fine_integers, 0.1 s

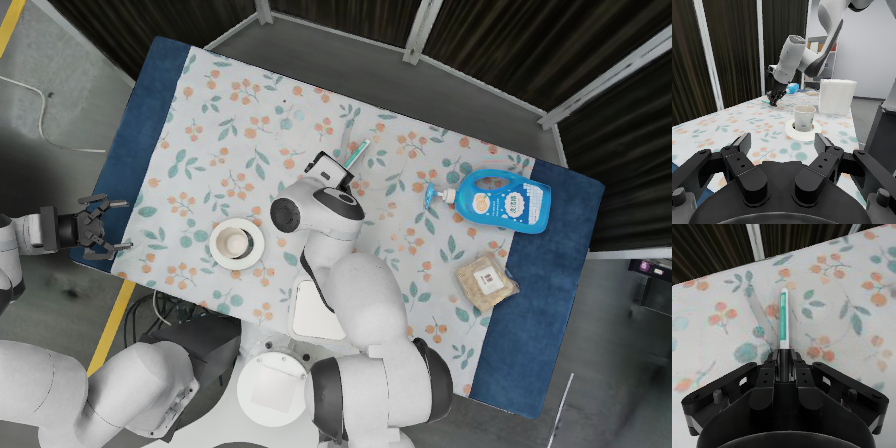R 600 68 24, 49 -12 -87, -25 -97 0, 15. L 288 446 116, 53 -83 -17, -84 -54 0, 85. Camera 370 -30 1372, 9 4 -100, 42 -91 0
59989,6784,2396,29525,-3750,7928,1461,28765,44555,11644,17750,-9725,14877,8497

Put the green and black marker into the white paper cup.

59725,6898,5306,29576,-3758,7782,7,28735,44544,11653,17753,-9734,14880,8500
